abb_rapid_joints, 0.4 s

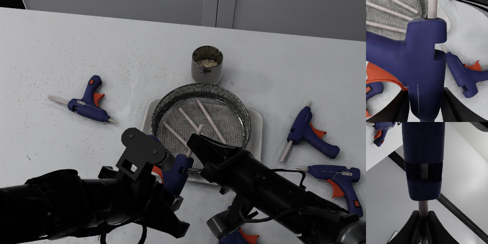R joints 25 99 -36 -42 -62 -108, 323 -13 198, 52 85 -7, -56 40 72, 6. L joints -49 86 -47 12 18 -41, 256 23 133, 47 -43 -77, -50 -85 16, 30. Camera 4 -47 718, 56 10 -82, 17 -98 0
T_ROB_R: MoveAbsJ [24.7,99.2,-35.7,-41.9,-62.2,-108.1], vmax, fine, tool0;
T_ROB_R: g_MoveTo 5.8;
T_ROB_L: MoveAbsJ [-49.2,85.9,-47.2,11.9,17.5,-40.8], vmax, fine, tool0;
T_ROB_L: g_MoveTo 30.4;

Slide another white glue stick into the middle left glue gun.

T_ROB_R: MoveAbsJ [24.8,99.3,-35.6,-42.0,-62.3,-107.8], vmax, fine, tool0;
T_ROB_R: g_MoveTo 26.3;
T_ROB_L: MoveAbsJ [-49.3,85.8,-47.0,11.9,17.6,-40.8], vmax, fine, tool0;
T_ROB_L: g_MoveTo 0.0;
